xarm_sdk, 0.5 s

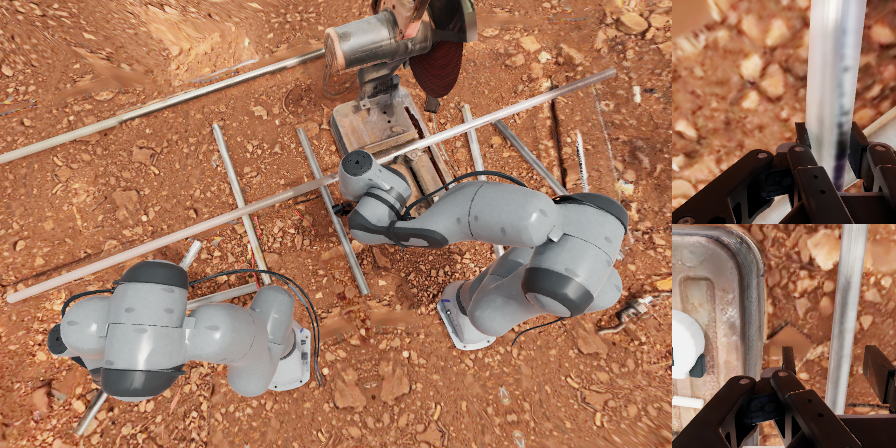R 323 3 178, 0 -3 -100, -19 98 -3, 50. L 103 730 46, 5 -5 -100, 64 77 0, 28. Camera -36 133 1264, 29 -6 -96, -19 -98 0
right.set_servo_cartesian([322.7, 3.3, 178.1, -178.1, -0.2, -168.8])
right.set_gripper_position(483)
left.set_servo_cartesian([103.5, 729.8, 46.3, -179.8, 4.0, 140.5])
left.set_gripper_position(274)

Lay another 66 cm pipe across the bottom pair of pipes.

right.set_servo_cartesian([322.4, 3.2, 178.1, -178.1, -0.2, -168.9])
right.set_gripper_position(487)
left.set_servo_cartesian([102.7, 730.4, 61.4, -179.9, 4.0, 140.6])
left.set_gripper_position(0)
